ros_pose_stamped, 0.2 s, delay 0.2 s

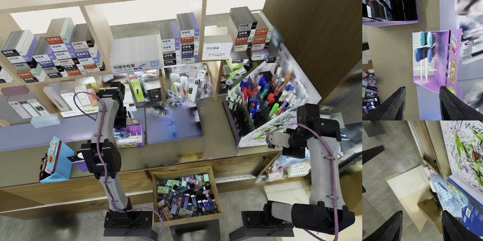R 223 -351 283, 21 -4 -98, 95 -24 21, 40. L 388 363 219, 8 20 -98, 99 9 10, 35. Camera -133 43 1016, 56 3 -83, 0 -100 -3
right_pose: {position: {x: 0.2225, y: -0.3513, z: 0.2835}, orientation: {x: 0.785, y: 0.610, z: 0.072, w: 0.079}}
right_gripper: {position: 0.0400}
left_pose: {position: {x: 0.3879, y: 0.3626, z: 0.2192}, orientation: {x: -0.666, y: -0.738, z: -0.102, w: 0.035}}
left_gripper: {position: 0.0355}

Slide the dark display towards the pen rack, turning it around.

right_pose: {position: {x: 0.2226, y: -0.3514, z: 0.2835}, orientation: {x: 0.785, y: 0.610, z: 0.071, w: 0.079}}
left_pose: {position: {x: 0.3346, y: 0.4139, z: 0.2327}, orientation: {x: -0.633, y: -0.735, z: -0.212, w: 0.119}}
left_gripper: {position: 0.0403}
